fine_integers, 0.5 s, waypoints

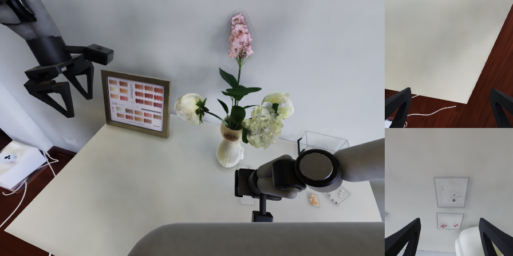R 322 -108 59, 31 -4 -95, 11 99 -1, 65. L 399 312 313, -21 -15 -97, -98 -2 22, 86. Base. Camera 65 61 574, 70 0 -72, 0 -100 0
32177,-10838,5859,1605,28173,-348,6524,39854,31211,31284,20734,-20018,-724,8575,0,0,0

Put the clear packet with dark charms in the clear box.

32240,-10853,1639,1533,28279,-488,6598,39860,31193,31263,20734,-20019,-723,8612,-5,2,3
